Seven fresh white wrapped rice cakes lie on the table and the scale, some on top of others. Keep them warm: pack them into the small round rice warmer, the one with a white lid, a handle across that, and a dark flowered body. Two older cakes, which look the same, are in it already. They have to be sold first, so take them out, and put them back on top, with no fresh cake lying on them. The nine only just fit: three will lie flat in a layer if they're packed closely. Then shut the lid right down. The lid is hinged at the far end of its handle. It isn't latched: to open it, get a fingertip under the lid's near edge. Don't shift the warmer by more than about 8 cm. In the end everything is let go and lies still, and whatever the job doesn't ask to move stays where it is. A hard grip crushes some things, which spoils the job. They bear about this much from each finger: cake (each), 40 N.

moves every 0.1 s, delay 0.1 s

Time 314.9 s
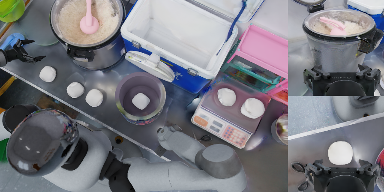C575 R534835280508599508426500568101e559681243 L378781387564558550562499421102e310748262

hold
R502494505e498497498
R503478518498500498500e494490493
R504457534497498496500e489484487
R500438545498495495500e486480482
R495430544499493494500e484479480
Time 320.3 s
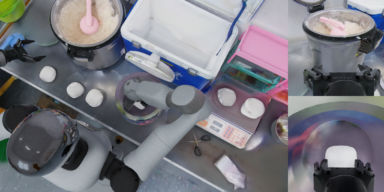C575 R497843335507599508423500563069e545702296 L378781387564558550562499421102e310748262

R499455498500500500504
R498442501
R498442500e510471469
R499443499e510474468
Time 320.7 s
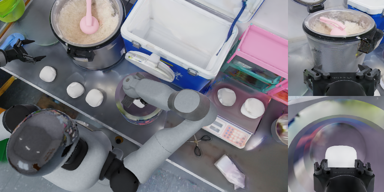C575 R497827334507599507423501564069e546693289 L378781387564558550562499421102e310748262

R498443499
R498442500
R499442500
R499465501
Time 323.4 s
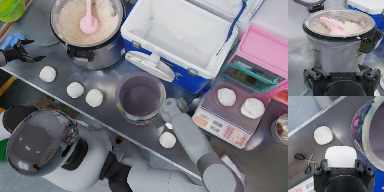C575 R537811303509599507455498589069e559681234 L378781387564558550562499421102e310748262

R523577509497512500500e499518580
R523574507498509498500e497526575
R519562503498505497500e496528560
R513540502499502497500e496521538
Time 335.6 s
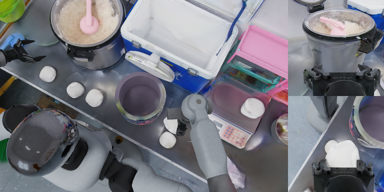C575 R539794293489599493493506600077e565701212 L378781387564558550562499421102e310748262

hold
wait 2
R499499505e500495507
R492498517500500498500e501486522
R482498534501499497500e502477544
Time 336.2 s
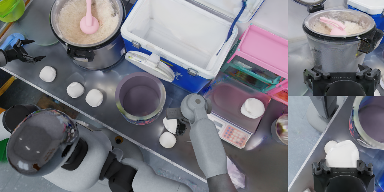C575 R538794294489599493494506600077e565700215 L378781387564558550562499421102e310748262

R466500548502497497500e500475565
R448505556502495499500e497479581
R429512557502493501500e493490591
R415516551501492504500e489502593
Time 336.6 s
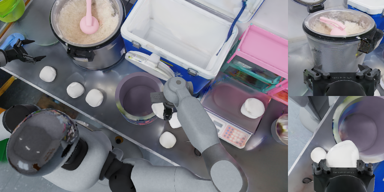C575 R521795314492600496490503599077e565692239 L378781387564558550562499421102e310748262

R410517538501492506500e485511584
R421514526501493507500e485515565
R447508513500495505500e489513541
R478503506e495507517
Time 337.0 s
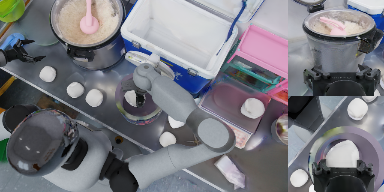C575 R490800328485599497481501598077e560694268 L378781387564558550562499421102e310748262

R494500503
hold
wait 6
R500515499
R500530499500498500500
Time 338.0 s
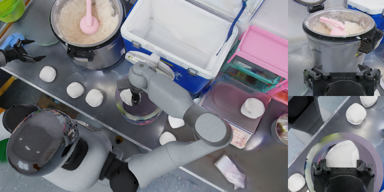C575 R486802330484599498480499598077e559697273 L378781387564558550562499421102e310748262

R500537495499497500500
R499536495499497500500
R499537497e495508515
R499535497499498500500e494507515
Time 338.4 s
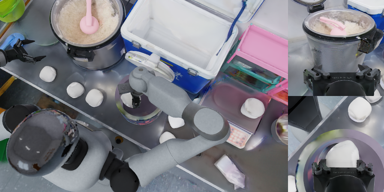C575 R486815329484599497477499597077e559702277 L378781387564558550562499421102e310748262

R501535496499497500500
R501537497
R500536496499499500500
R499535496
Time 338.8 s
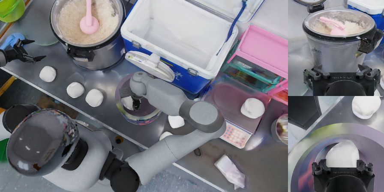C575 R486831328484599496474499597077e557708284 L378781387564558550562499421102e310748262

R498536497e493516516
R498536496e492516516
R498520496499499500523
R497507496499499501523
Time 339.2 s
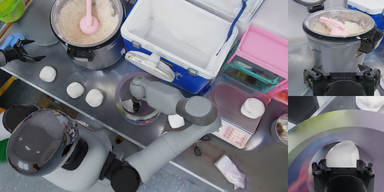C575 R485842328484599496474500597079e556714288 L378781387564558550562499421102e310748262

R499500499500499500518
R500500500500500500505
hold
hold
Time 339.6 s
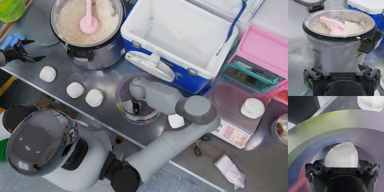C575 R485843328484599496473500596099e556713288 L378781387564558550562499421102e310748262

hold
R501480499
R501460499
R501448503
R501448502
R502448502
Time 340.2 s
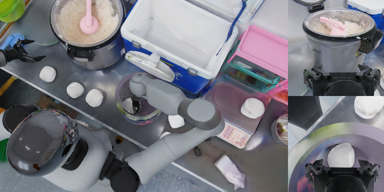C575 R485828327483598495474500597099e556705283 L378781387564558550562499421102e310748262

R502448502
R502448502e496466480
R502448502e495467480
R503469502
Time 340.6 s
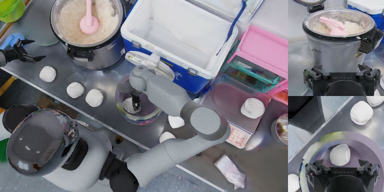C575 R486807328483598495474501597099e556694276 L378781387564558550562499421102e310748262

R501490502
hold
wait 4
R511500497499501498500e501498495
R538499493500504495500e506492477
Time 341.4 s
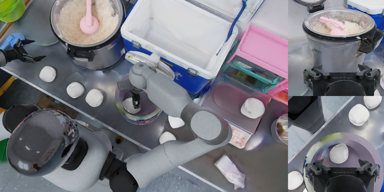C575 R487802328484599496474500596099e556689271 L378781387564558550562499421102e310748262

R571497485502508491500e512486453
R592494472502512489500e514485432
R594493458501514490500e513490420
R583495449500514492500e510499416
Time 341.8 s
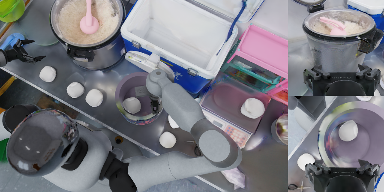C575 R516801320496600498485501599099e560686253 L378781387564558550562499421102e310748262

R563500445500512496500e507509420
R540504450500509499500e504516430
R522506461500507501500e502519447
R509505478501504502500e501514467
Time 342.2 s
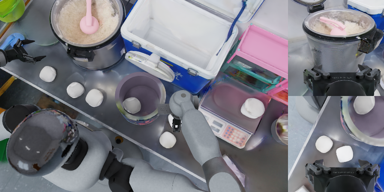C575 R539801299502600498500502600099e562688224 L378781387564558550562499421102e310748262

R502502492e500506486
hold
hold
hold
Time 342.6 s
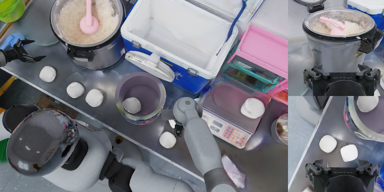C575 R541802296500600498503502600099e563691217 L378781387564558550562499421102e310748262

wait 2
R503500501e500499501
R512501505500502499500e501499505
R525501511499504498500e501498509
R537501516499505497500e502498515
R548501519499506497500e502498517
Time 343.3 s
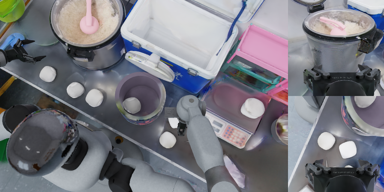C575 R547803298502600498506502600099e563691220 L378781387564558550562499421102e310748262

R557501521499507496500e503498521
R566501522498509495500e503499525
R572500522498509494500e504500528
R576499521499509494500e503502529
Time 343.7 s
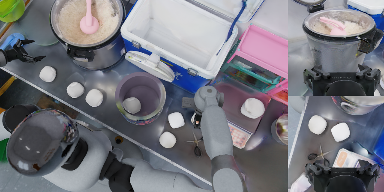C575 R569803306507600496515503599099e564690228 L378781387564558550562499421102e310748262

R578498519499509493500e503504530
R579497517498508492500e503506532
R577496516498508492500e503509534
R574495514499508493500e502510532
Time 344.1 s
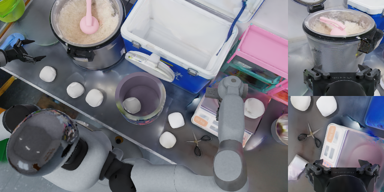C575 R599803313515599492525504597099e565692240 L378781387564558550562499421102e310748262

R570494511499507493500e502511530
R564493508499506493500e501512529
R556492507499505493500e501513526
R549492505499505494500e500513523
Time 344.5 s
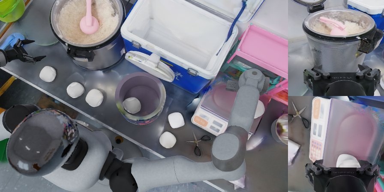C575 R625800317524597489533503594099e566696251 L378781387564558550562499421102e310748262

R540494504500504495500e500512520
R532495503500503495500e500510516
R523496502500502497500e499508512
R513497502e499505508
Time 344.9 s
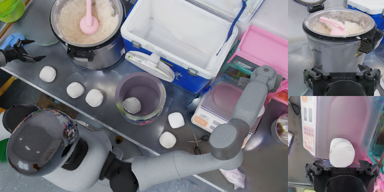C575 R641798318530595487538501593099e566700259 L378781387564558550562499421102e310748262

R506498501e500502504
hold
hold
hold
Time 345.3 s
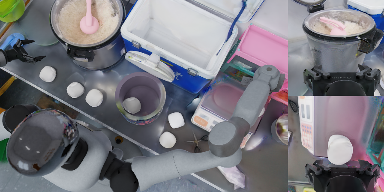C575 R642798318530595487538500592099e566701260 L378781387564558550562499421102e310747264

hold
L506509499499505502500e496497508
L519533492497517507500e489490530
L529562480493531513500e483483553
L525579465489539517500e484480566
L510576459488537517500e490481564
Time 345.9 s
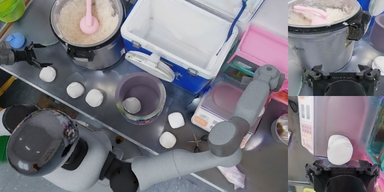C575 R642798318530595487538500592099e566701260 L386798381568569525533501406102e306744276

L499553468491525512500e496487542
L496523487496510505500e499494517
L498506498
hold
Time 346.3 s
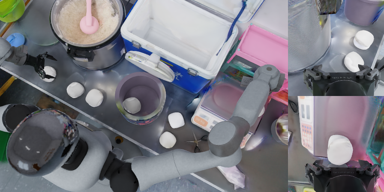C575 R642798318530595487538501592099e566701260 L386815371561579499505495400102e304739292

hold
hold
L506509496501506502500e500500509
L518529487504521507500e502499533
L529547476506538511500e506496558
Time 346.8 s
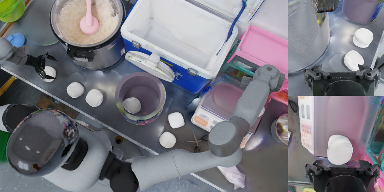C575 R642798318530595487538501592099e566701260 L388819370558581496497497400102e304738296

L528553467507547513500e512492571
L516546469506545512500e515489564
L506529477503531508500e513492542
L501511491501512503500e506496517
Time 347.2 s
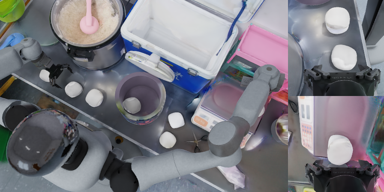C575 R642798318530595487538501592099e566701260 L395838359534591476442500419102e308736319

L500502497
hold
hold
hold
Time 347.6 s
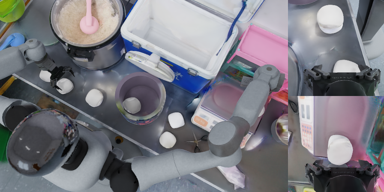C575 R642798318530595487538501592099e566701260 L395840358531591474437499423102e309735322

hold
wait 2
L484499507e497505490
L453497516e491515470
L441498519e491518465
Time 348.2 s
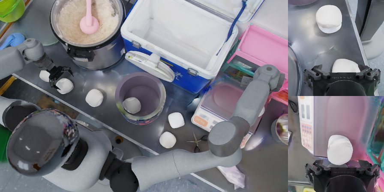C575 R642798318530595487538501592099e566701260 L390839359532591473436500423102e309736320

L466500512e496510481
L492500505
hold
hold
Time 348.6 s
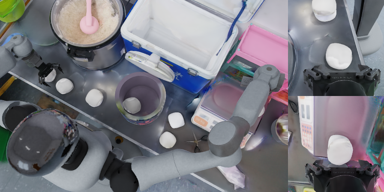C575 R642798318530595487538501592099e566701260 L379839362532591474437500422102e307740313

hold
L510507493500503500500
L521514485500505500500
L520514481500505501500
L511522488500503501500
L505532493e507487524
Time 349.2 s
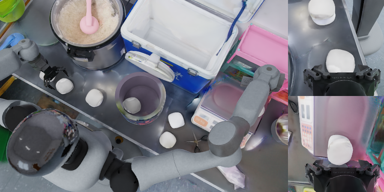C575 R642798318530595487538501592099e566701260 L386843359530592474433501425102e308738317

L500528495
L497514496499501501494
L498504499499501500494
L498501499499500500488
